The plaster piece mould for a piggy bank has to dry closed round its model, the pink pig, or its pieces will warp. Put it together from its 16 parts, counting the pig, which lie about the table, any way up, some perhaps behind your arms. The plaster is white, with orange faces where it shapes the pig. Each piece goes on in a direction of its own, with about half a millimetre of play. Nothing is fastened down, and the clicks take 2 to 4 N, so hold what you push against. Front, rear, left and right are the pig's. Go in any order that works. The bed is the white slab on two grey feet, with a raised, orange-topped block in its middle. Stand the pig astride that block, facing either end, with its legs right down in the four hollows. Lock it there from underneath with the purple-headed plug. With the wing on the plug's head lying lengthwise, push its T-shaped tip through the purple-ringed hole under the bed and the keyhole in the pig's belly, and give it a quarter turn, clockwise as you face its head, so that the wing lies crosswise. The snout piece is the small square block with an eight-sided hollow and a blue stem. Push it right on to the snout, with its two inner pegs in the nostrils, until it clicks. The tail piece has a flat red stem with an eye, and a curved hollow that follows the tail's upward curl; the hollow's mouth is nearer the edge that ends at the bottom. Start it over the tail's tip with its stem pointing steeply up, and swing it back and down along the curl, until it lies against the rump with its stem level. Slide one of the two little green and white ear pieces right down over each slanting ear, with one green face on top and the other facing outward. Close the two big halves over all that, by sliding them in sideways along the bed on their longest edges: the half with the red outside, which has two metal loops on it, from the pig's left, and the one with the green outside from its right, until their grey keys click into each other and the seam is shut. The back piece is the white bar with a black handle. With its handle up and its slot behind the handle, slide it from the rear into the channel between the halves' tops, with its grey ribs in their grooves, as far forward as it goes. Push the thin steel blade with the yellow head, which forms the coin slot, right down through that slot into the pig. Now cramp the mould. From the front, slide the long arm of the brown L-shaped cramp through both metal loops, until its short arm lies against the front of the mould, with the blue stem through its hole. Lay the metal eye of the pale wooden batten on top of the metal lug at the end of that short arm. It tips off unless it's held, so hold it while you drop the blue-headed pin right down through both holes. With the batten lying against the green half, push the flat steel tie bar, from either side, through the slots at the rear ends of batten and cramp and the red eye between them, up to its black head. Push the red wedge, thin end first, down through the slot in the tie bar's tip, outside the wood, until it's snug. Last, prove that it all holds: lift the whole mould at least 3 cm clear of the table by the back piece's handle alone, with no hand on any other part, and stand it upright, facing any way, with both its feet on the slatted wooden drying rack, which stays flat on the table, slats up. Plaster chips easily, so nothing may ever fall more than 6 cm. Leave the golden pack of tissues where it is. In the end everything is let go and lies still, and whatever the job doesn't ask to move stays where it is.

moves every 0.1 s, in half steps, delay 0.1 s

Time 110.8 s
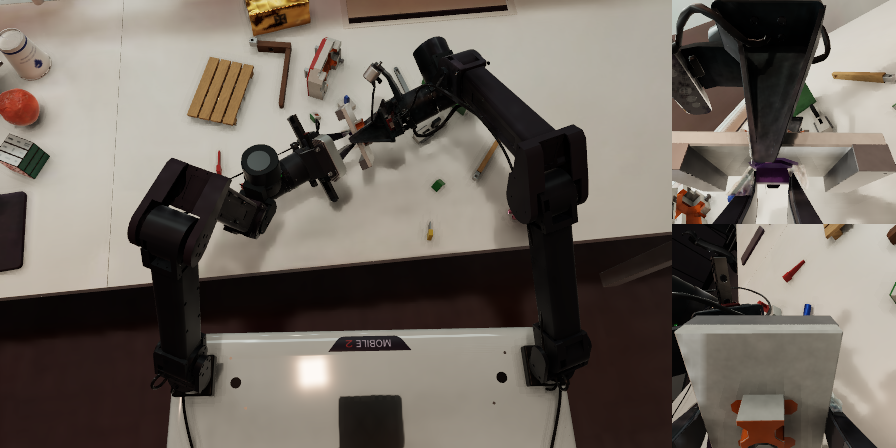C571 R508704362411538474513575564068 L508705362583506556544554428021

R493500496 L502498497
R493500496 L496500495
R495500497 L496500495
hold
hold
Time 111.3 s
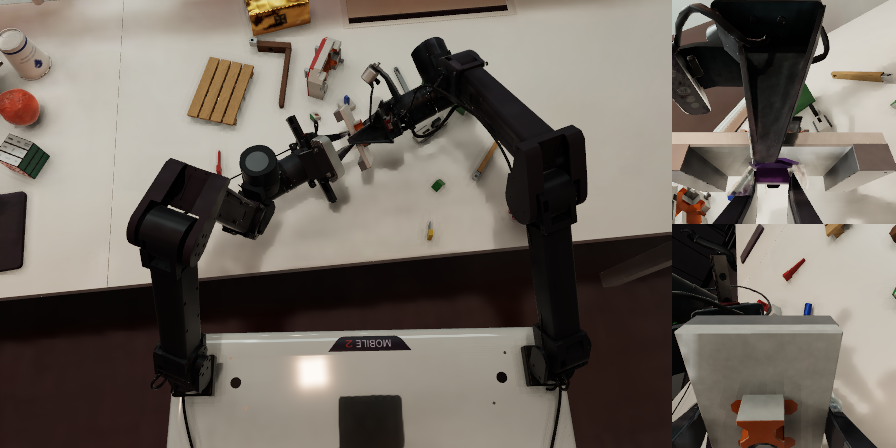C571 R507704361411538474513575565068 L507705362583506555544554428021

hold
hold
R500498500499500502514
R500498500499500502512
R500500500499500502510
R507506504
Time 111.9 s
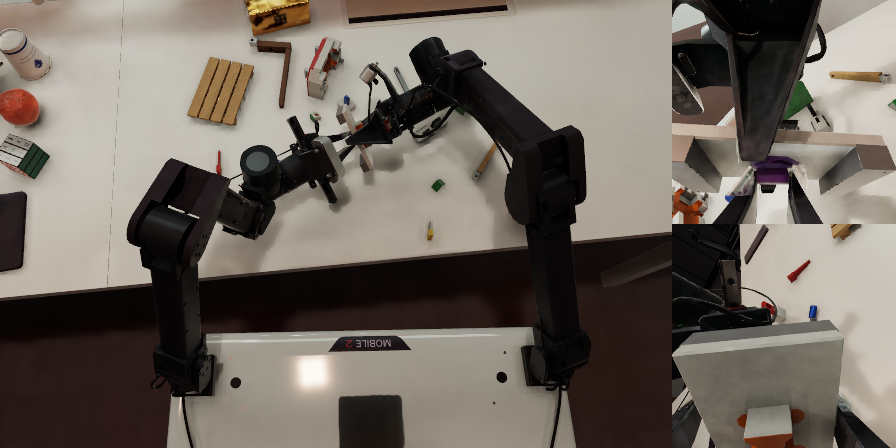C571 R506703360411537473511575565078 L508706361583506555543553428021

R507506504
R507506504
R517502506
R526498507500502496500
R520498506
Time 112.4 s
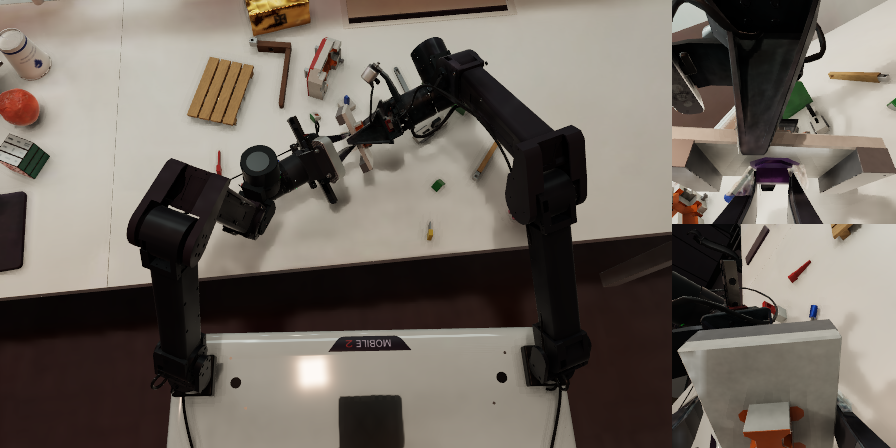C571 R508703361411536473511576564079 L508706361584506554543553427021

R519500507 L496498502
R519500507
R518504504
R518506504
R516506505
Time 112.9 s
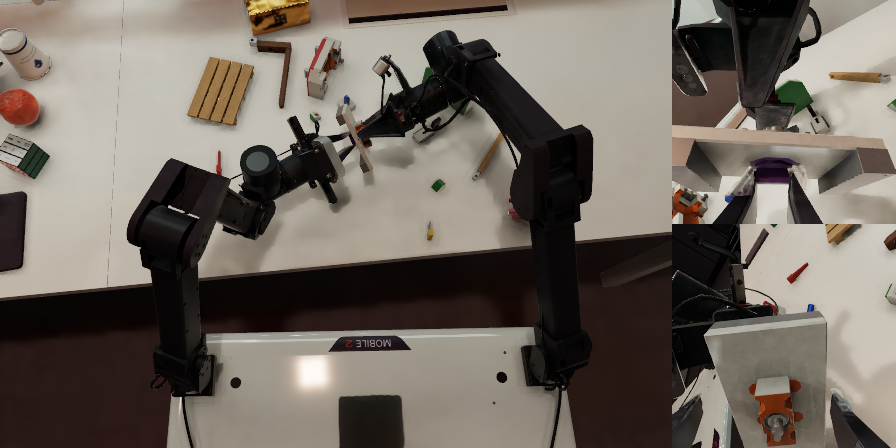C571 R512700363411537474512575565079 L508706361583506555543554428021

R516504505
R516504505
R512508503
R507510500
R503512499
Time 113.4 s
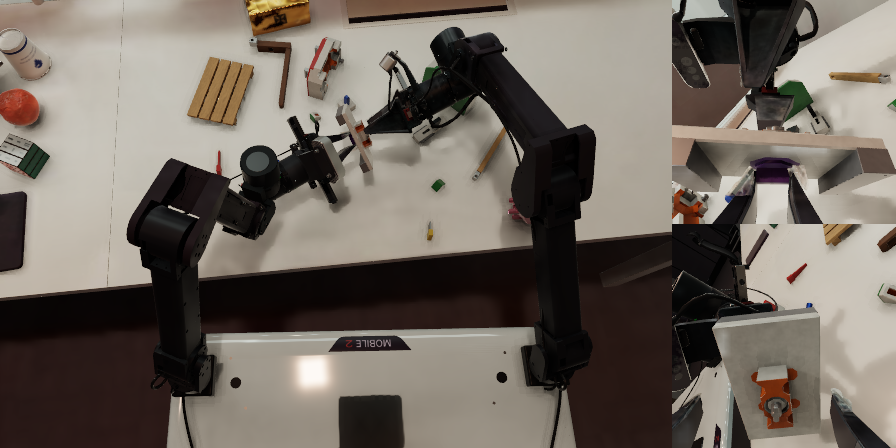C571 R514699363411537474512575565079 L508706361583506555543554428021

R503510499
R503510499
R503510499
R503510499
R502508501
R502506501
R502506501
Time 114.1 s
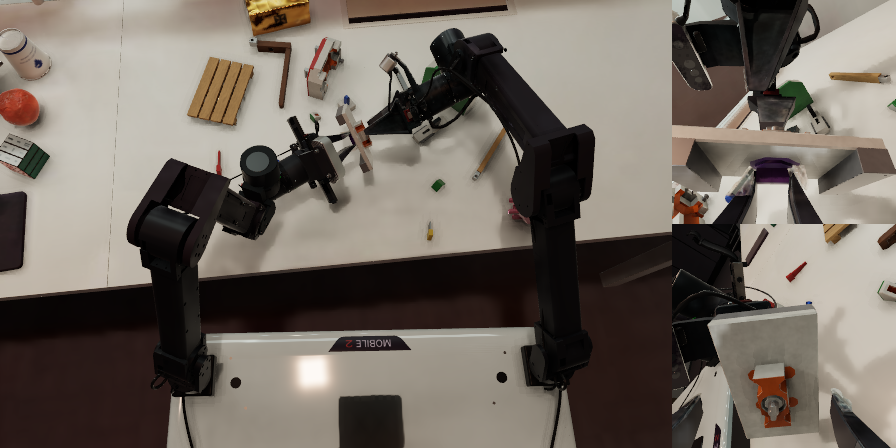C571 R514700363411537473512576564079 L508706361583506555543554428021

hold
hold
hold
hold
R526502507511500497485
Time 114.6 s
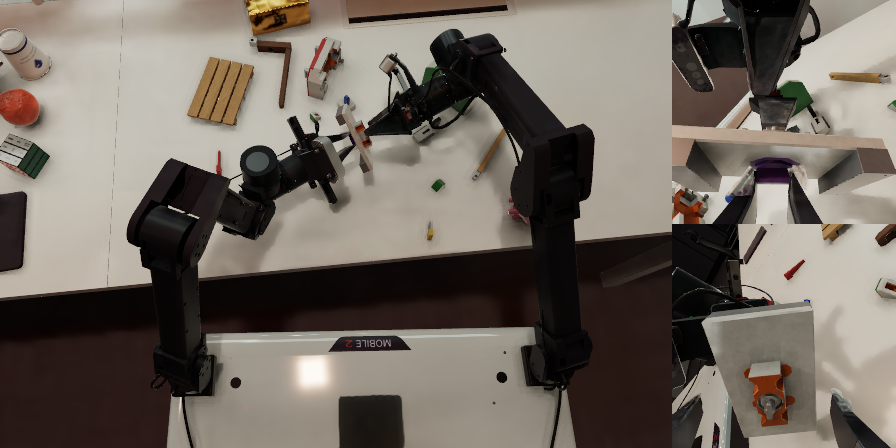C571 R515701363411538473513575565076 L508706361583506555543554428021

R553504514522500495485
R570502513526502493491
R580494515525504494500
R578490511525502494500
R549494505517500496500
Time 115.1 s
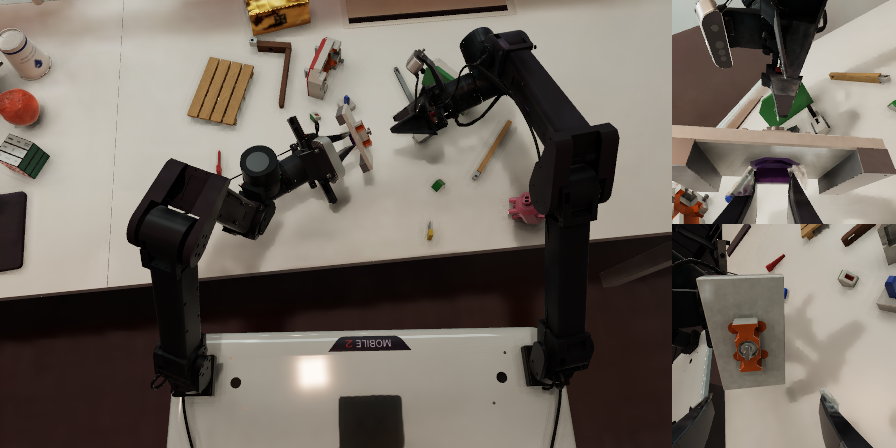C571 R531702367413546482518563575064 L508706361583506555543554428021

R546494498517500496500
R557494496519500496500
R574492502523502493500
R554492503517502496500
R550496496515500495500
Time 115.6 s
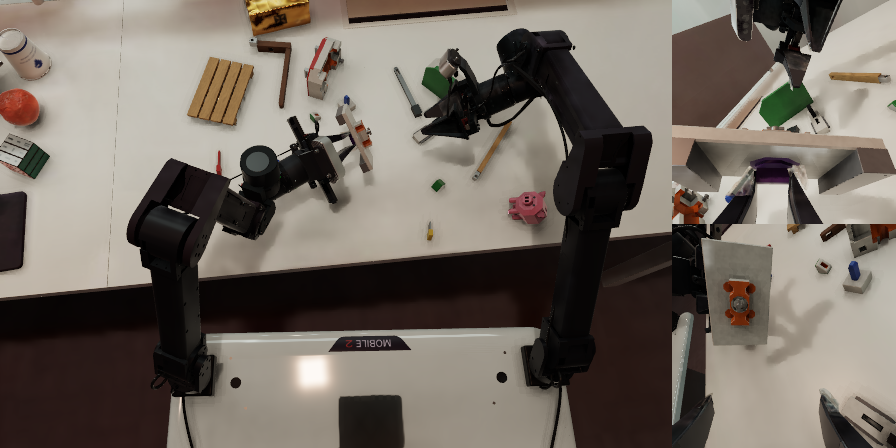C571 R545702368414551490522552583064 L508706361583506555543554428021

R557498488516498493500
R574496487520498491500
R554494493516500493500
R550498489514498492500
R555500480516496493500
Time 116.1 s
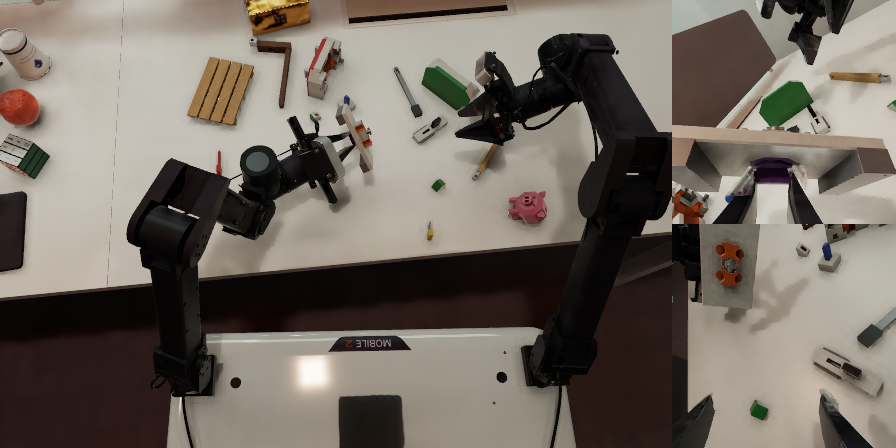C571 R557702366417556496523541588064 L508706361583506555543554428021

R570502478520496491500
R552500485513498494500
R547500482514498492500
R550504472514496492500
R568506470518496490500
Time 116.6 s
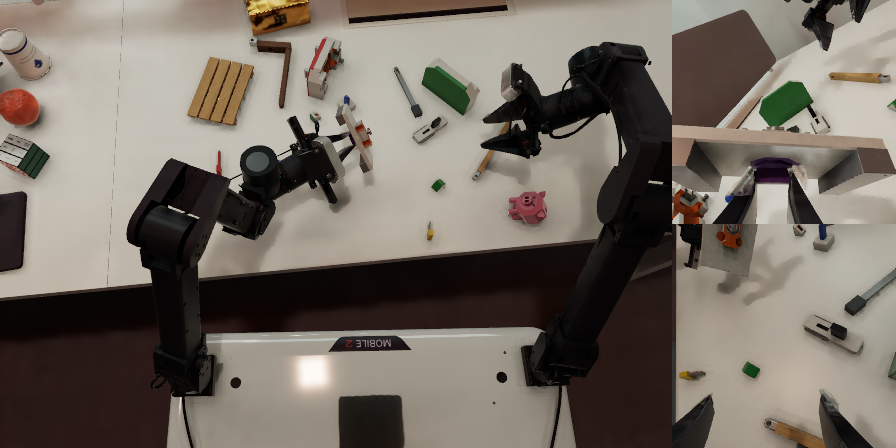C571 R570704361421561501523529593064 L508706361584506555543554428021

R550504480511498493500
R543506473511494493500
R546508465513492491500
R560512457515494488500
R544506471510496492500
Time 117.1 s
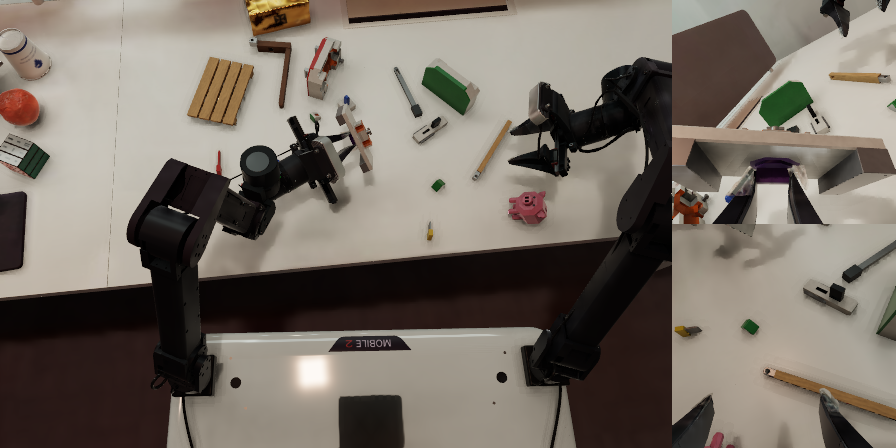C571 R584706354425566506523518596064 L508706361584506555543554428021

R539508468511494493500
R541514457511492493500
R552518447514492490500
R538512465510494492500
R532510464510494492500
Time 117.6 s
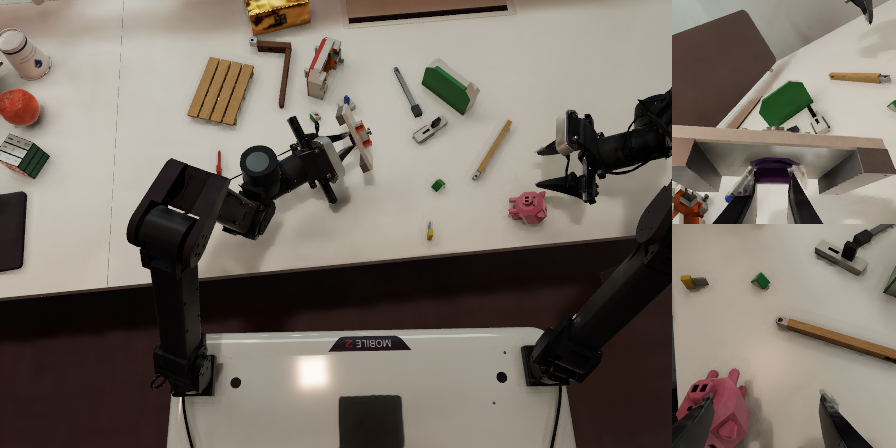C571 R596710345429569509521508597064 L508706361584506555543554428021

R532514456509496494500
R538516451509498494500
R529512464506498494500
R510514473505496496500
R493518477504496498500
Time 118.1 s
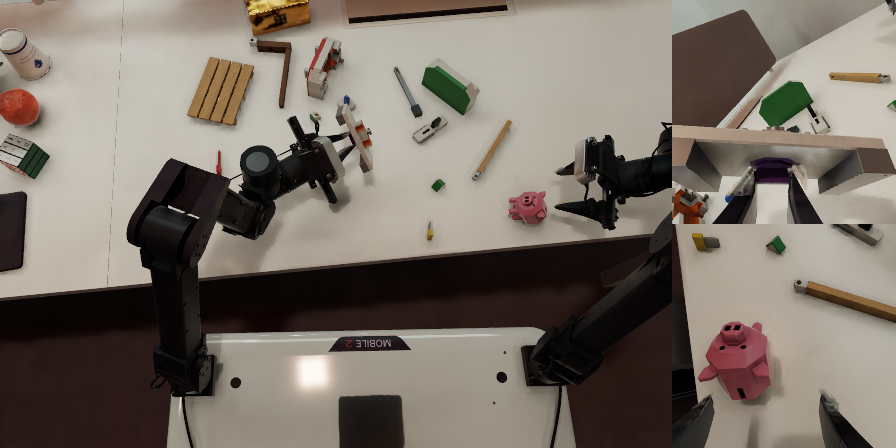C571 R602713337431571512519502598064 L508706361584506555543554428021

R492520479
R495516485
R496512488501498498500
R496510488
R496510488
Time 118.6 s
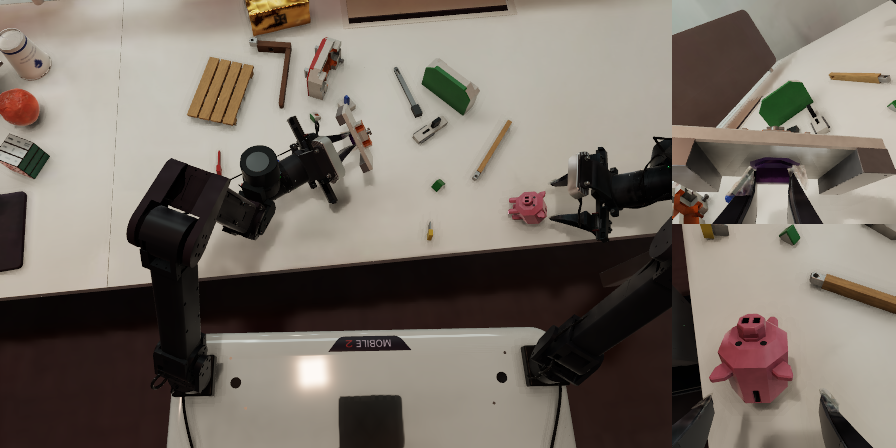C571 R600717333431572511517501599064 L508706361584506555543554428021

R496510488501498498500
R496510488
R496506491
R499502494
R500500496
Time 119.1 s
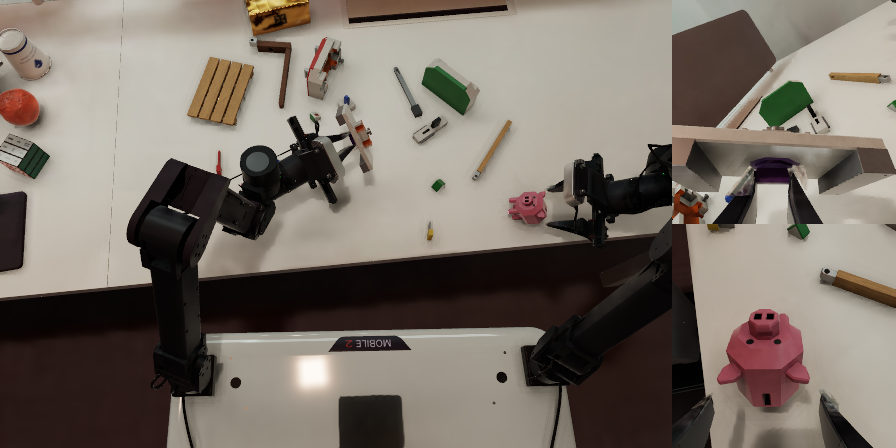C571 R600719332432572511516500599064 L508706361584506555543554428021

R498500496
R498498496
R498498496
R498498496
hold
hold
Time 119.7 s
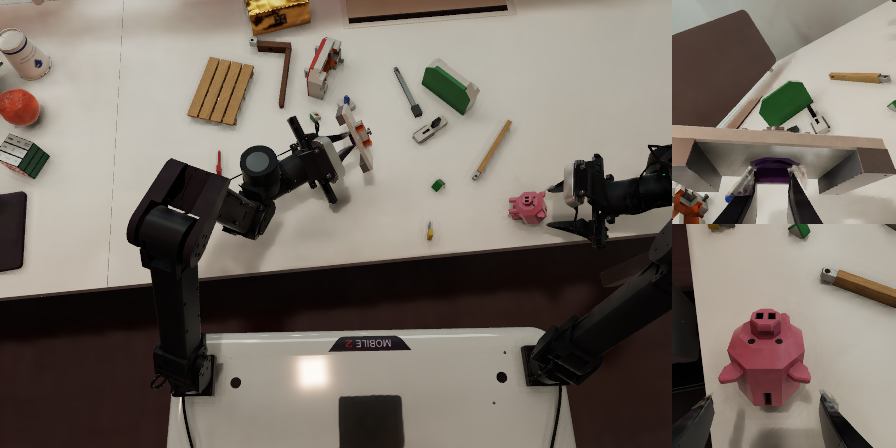C571 R600719331432572512516499599064 L508706361584506555543554428021

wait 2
R489512503
R482522506
R482526510503502499500
R492516509
R490512508
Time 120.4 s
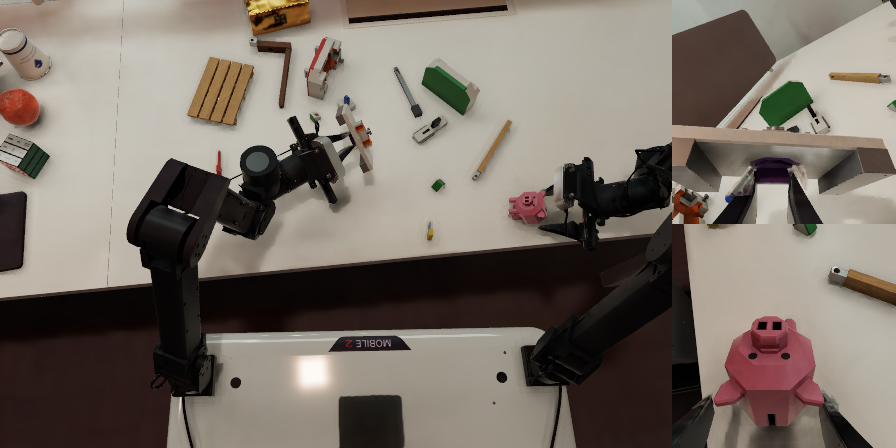C571 R597723331432573511516500599064 L508705361584506555543554428021

R487510509
R486510508
R487508509
R487508509
R486508510
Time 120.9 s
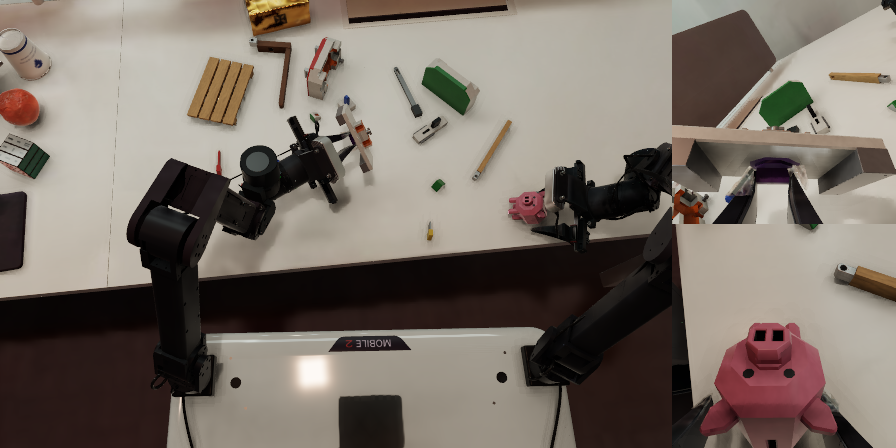C571 R594726331433573510516501599064 L508705361584506555543554428021

R492504509
R495500508
R497498508
R497498508
R499498506
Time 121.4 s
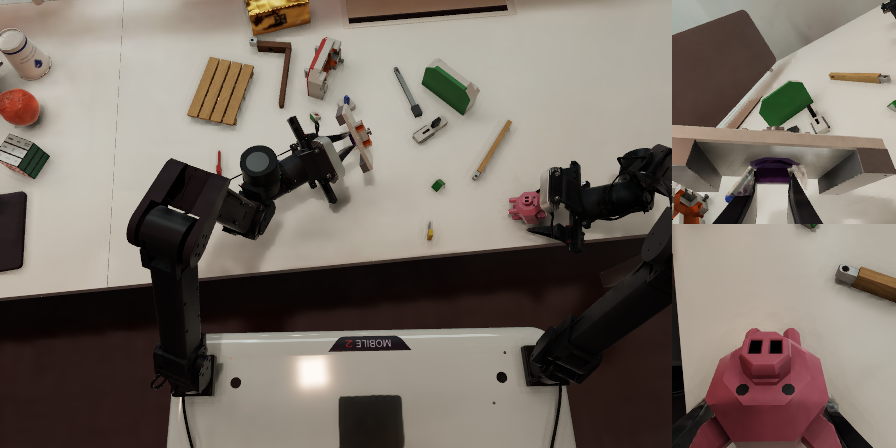C571 R593726332433573511516500599064 L508705361584506555543554428021

R499498506
R498498503
hold
hold
hold
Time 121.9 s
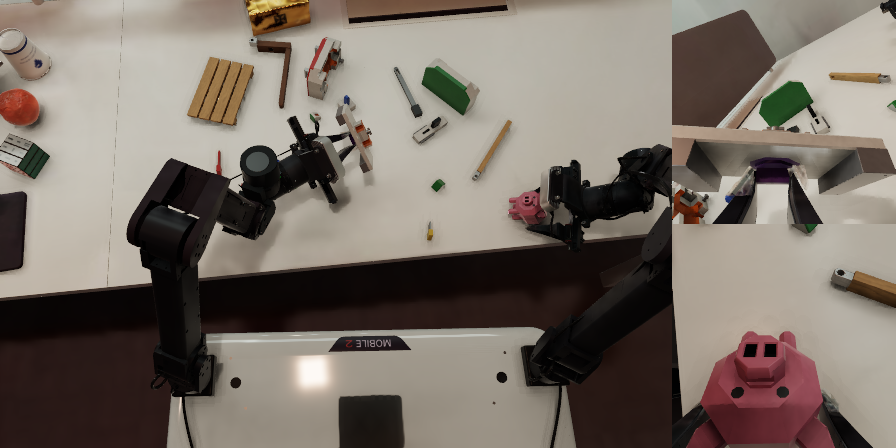C571 R593726332432572512517499599064 L508705361584506555543554428021

R500500500497500501460
R500500500497500501460
R500500500498500499460
R498500499500500500460
R498500499500500500460
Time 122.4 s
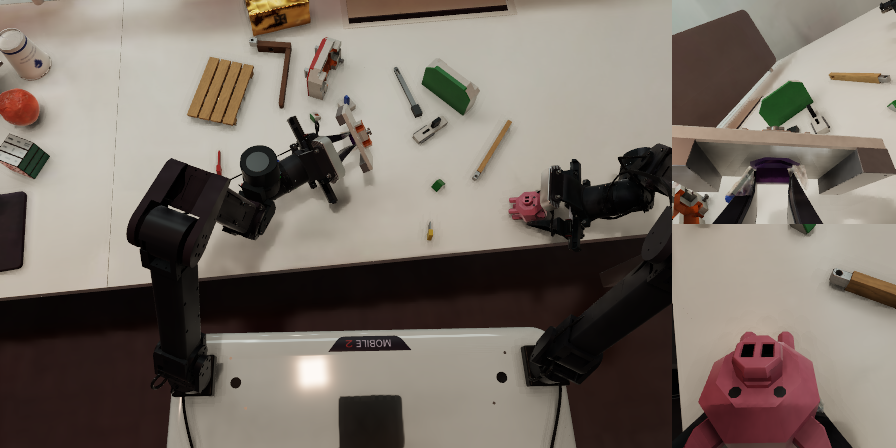C571 R593726333432572512517499599048 L508705361584506555543554428021

R500500500500498500460
hold
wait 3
R497480498 L512502507493506496490
R495458497501498503490 L522506514485510493490
R492444521511490505490 L533514518475514491490
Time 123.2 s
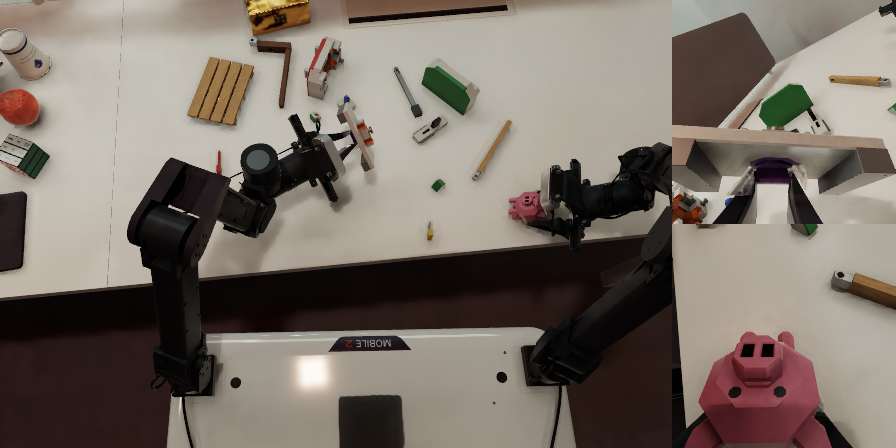C571 R593723332432572511516500599048 L510704363585505552543552426021

R487446546521482504490 L538520519468518492490
R485456547523484505490 L531518515472516492490
R478466550524482508490 L535518512468516492490
R475470560528478508490 L541518514463520491490
R478478547524484508490 L531514510471514494490
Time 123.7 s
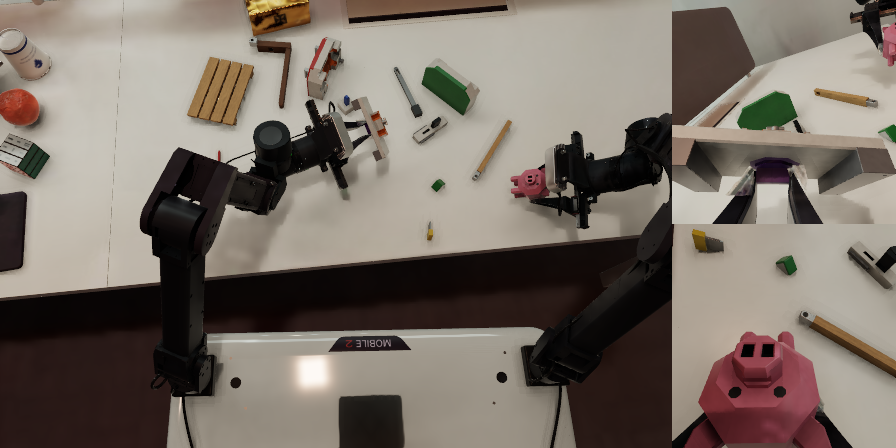C571 R590714344430570512500483599048 L518706368592508539535531412021

R476476546524482508490 L529516506468516494490
R471474557528478508490 L536514511465518492490
R459470569534474510490 L542512512458522492490
R454468566536472511490 L542512508455522493490
R455468561536472511490 L540512504454522495490
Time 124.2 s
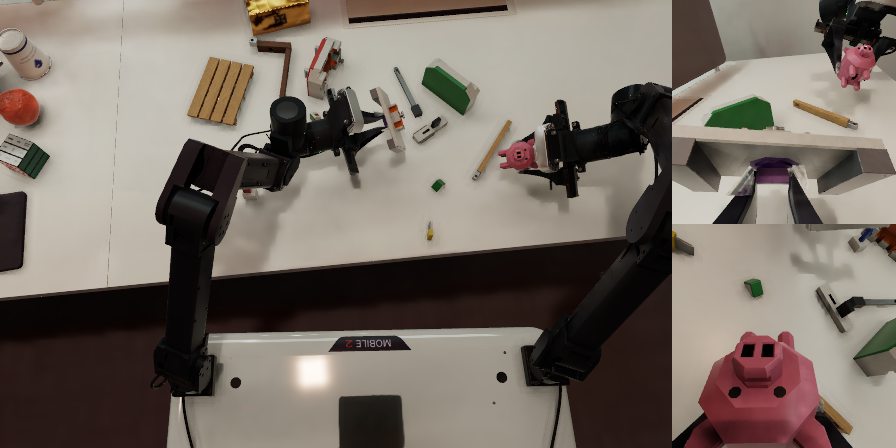C571 R583710357425565512483463591048 L526707371597510524524506403021

R451468559535474512490 L538510503454522495490
R448468557535474512490 L537508502453522496490
R444468555535474512490 L533506500454522497490
R442468551535474512490 L531504496454522497490
R440468547534474514490 L530502493453522499490
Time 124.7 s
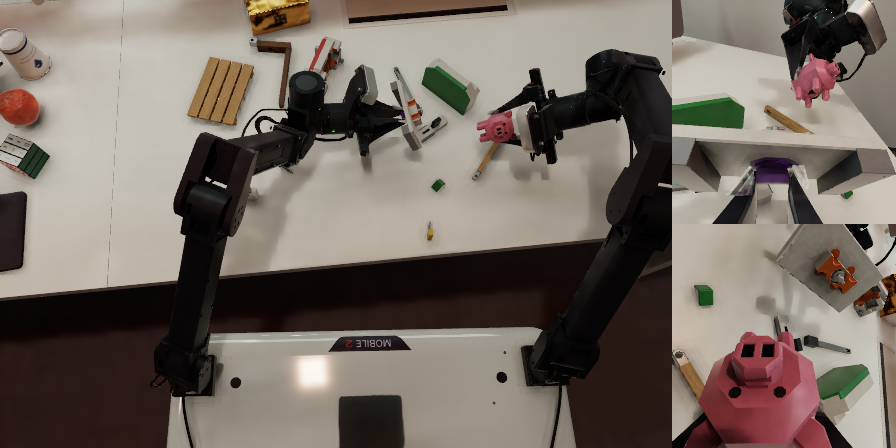C571 R571705371419557511466438571048 L535706373599510504506472404021

R441470541532476513490 L527500491455522500490
R447472535528480513490 L522500490460520501490
R456476529523484512490 L515502491467516500490
R462482519517490511490 L510504492478510501490
R468488510514492508490 L504504493490506501490
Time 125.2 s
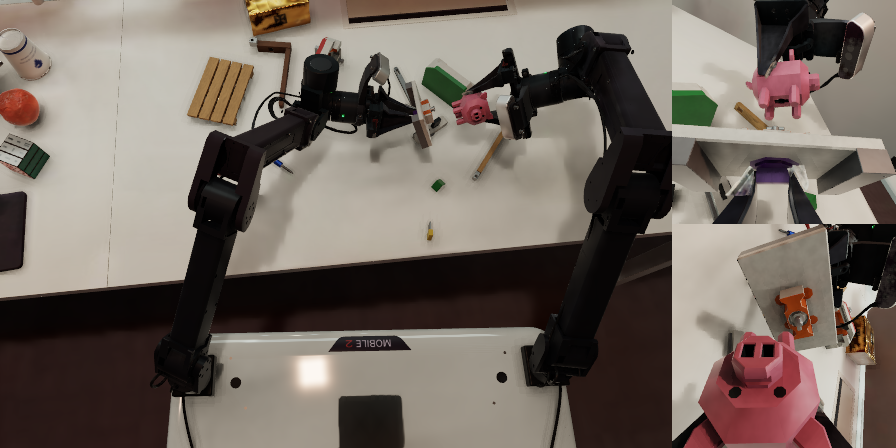C571 R561702377415552508461427556048 L538705373599509491497451413021

R471488508511494509490 L503504495494504501490
R475488506509496508490 L501504494
R480490506507498507490 L501506494
R480490506506498506490 L501506494
R480486506507498507490 L502504497
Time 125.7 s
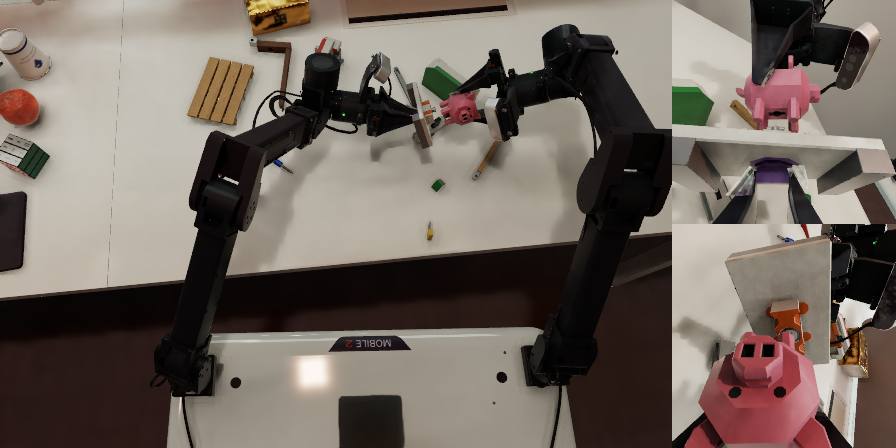C571 R556703377414550507459424551048 L538706372599509490496450414021

R480486506506498509490
R485484505505498508490
R490482505505500508490
R494484506503500507490
R497484505503500507490
